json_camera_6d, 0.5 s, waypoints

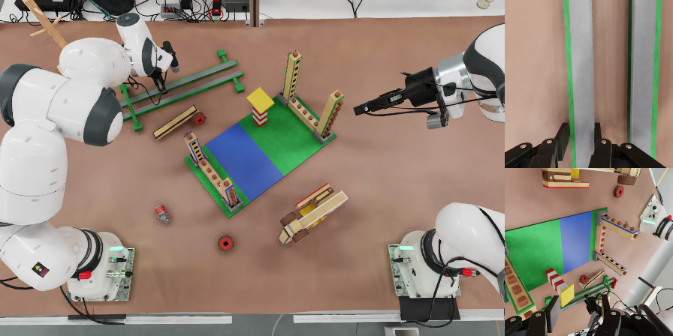R 281 -152 776, -76 22 61, -55 28 -78, 51. L -362 -322 1219, 1 35 94, 40 86 -32, 31. Camera 1036, -1 -35 -94
{"right": {"position": [0.281, -0.152, 0.776], "rotation": [0.345, 0.934, 0.096, -0.551, 0.284, -0.784], "gripper": 0.051}, "left": {"position": [-0.362, -0.322, 1.219], "rotation": [0.916, -0.378, 0.130, 0.400, 0.858, -0.322], "gripper": 0.031}}

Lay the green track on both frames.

{"right": {"position": [0.281, -0.152, 0.776], "rotation": [0.346, 0.933, 0.096, -0.551, 0.285, -0.784], "gripper": 0.052}, "left": {"position": [-0.363, -0.320, 1.216], "rotation": [0.914, -0.383, 0.133, 0.405, 0.856, -0.322], "gripper": 0.030}}
